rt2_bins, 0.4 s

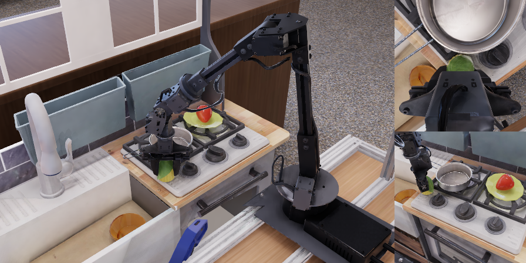R 260 123 32, 8 -5 -100, -64 -77 -1, 34. Camera -331 562 626, 62 -55 -56, -66 -75 0

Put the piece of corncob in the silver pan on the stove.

0 127 127 149 128 129 128 163
